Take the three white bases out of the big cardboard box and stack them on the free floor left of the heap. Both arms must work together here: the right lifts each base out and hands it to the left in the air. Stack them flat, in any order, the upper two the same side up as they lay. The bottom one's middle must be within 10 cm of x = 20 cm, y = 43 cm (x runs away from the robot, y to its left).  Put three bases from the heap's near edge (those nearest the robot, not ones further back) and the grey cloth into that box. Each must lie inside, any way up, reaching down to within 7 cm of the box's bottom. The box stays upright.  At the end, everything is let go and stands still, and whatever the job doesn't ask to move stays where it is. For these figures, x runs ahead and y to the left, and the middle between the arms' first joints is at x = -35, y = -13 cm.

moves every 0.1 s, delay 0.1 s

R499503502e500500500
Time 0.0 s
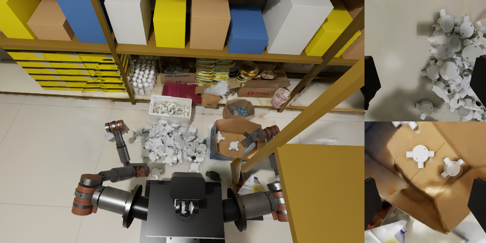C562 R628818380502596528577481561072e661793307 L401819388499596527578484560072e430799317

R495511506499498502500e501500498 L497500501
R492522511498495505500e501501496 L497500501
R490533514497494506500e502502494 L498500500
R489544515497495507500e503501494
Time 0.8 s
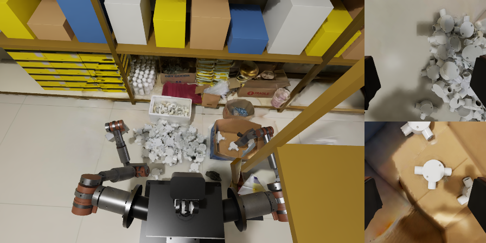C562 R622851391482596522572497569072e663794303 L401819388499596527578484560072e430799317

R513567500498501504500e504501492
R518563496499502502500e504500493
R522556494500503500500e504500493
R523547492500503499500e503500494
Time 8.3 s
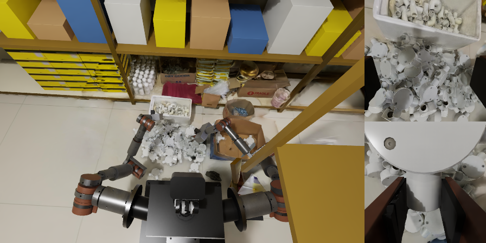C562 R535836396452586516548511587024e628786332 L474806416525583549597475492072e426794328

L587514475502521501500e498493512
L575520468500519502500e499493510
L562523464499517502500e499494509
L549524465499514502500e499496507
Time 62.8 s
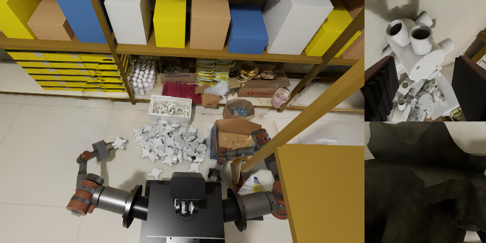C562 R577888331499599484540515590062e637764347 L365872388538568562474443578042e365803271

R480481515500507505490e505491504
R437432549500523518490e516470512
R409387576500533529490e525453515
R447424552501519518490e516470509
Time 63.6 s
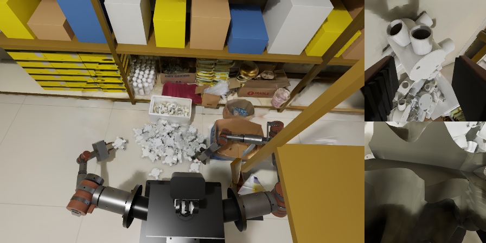C562 R547849357462592493563532570062e645749351 L365872388538568562474443578042e365803271

hold
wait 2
R517494536500512499490e512494498
R562475611499538497490e538480493
R552478589500530498490e531483494
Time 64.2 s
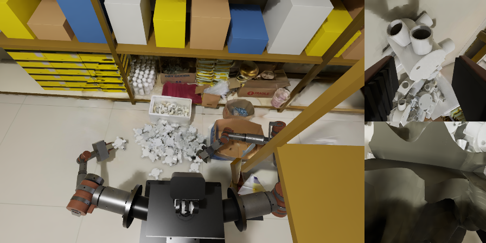C562 R559846376463593500580532552062e651747350 L365872388538568562474443578042e365803271

R571465594500535501490e536479490
R579460593499538502490e537479488
R550474556501521501490e522487492
R508494510500503501490
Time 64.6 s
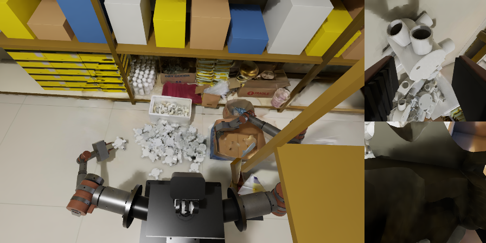C562 R586833407465592516593532515062e663739346 L365872388538568562474443578042e365803271

hold
hold
hold
hold
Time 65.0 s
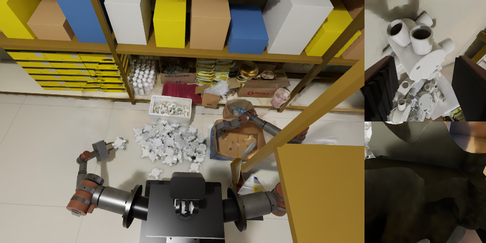C562 R585833407465592515593533515062e664740345 L365872388538568562474443578042e365803271

hold
R515518497497506499490e504506496
R555564489490521497490e511522487
R602611472484536494490e519537476
R574577475489524495490e513525483
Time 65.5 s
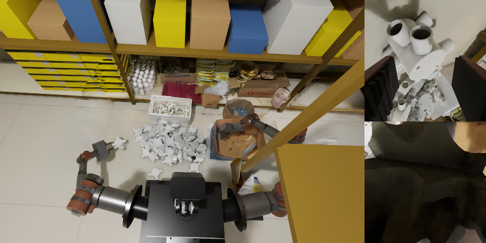C562 R606858402472595513594530484062e667746341 L365872388538568562474443578042e365803271

R587574463489524492490e514524480
R615585454490532489490e517529474
R582557461492520491490e512519481
R542528475496510495490e506510490
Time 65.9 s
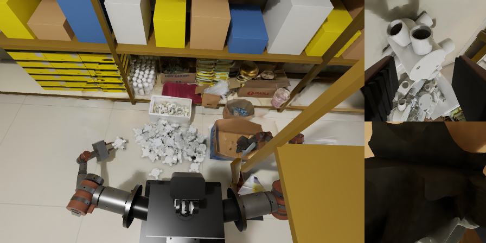C562 R644886385488599506585514449062e673756333 L365872387538568562474443578042e365803271

R520512491499505497490e503504495
R508505494
hold
hold
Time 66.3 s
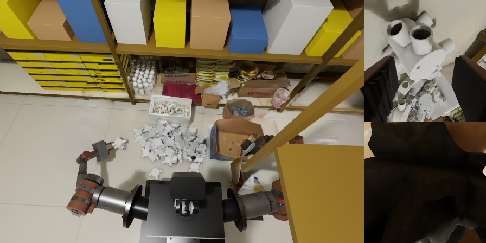C562 R649889382491599505583511446062e674758331 L365872387538568562474443578042e365803271

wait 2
L505502498500504503500e499500500
L520507491500515510500e496498498
L539512482500528517500e492497497
L553516470500540523500e490495495
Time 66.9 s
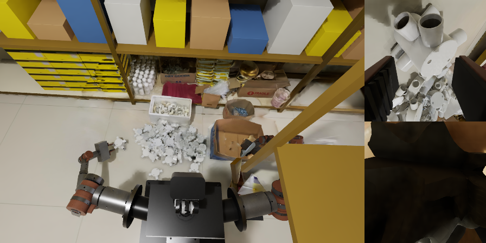C562 R649889382491599506583511446062e674758331 L374875383541573554500441581042e363803270

L561518459502549526500e488495494
L565518450504555526500e487494493
L564515443506557523500e488494493
L560510440507556519500e489494493
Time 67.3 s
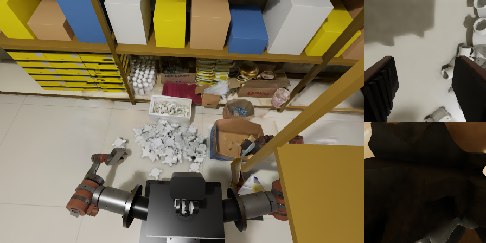C562 R648889382491599506583511446062e674758331 L400882362542587526575451543042e359801268

L554505441507551515500e490495493
L544501448507543510500e492496494
L533498459505533506500e494497495
L519498475503519503500e497498497
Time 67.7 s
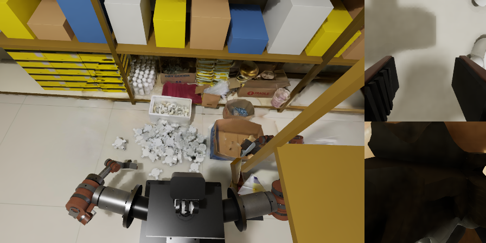C562 R648889382491599506583511446062e674758331 L419883340538592509591464481043e356799265

L507499491501507501500e499499499
L501500498
hold
hold
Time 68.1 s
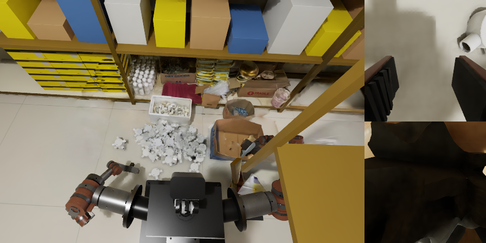C562 R648889382491599506583511446062e674758331 L420883337538592508590465476043e355799266

hold
L504501500501503501500e501501501
L513504499504513503500e502503509
L525507498508525505500e502504519
L533509497511534507500e502505527
L536508495513540507500e503505531
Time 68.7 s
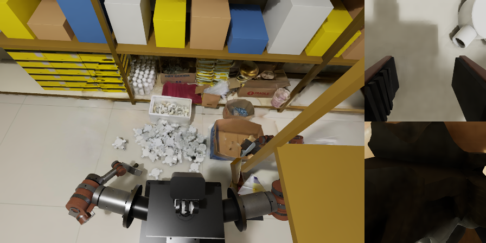C562 R648889382491599506583511446062e674758331 L429885336533594506578476443043e356800272

L535507494514541507500e504504531
L530505494513537507500e504503528
L524503494511530506500e504502523
L515501497507518503500e502501514
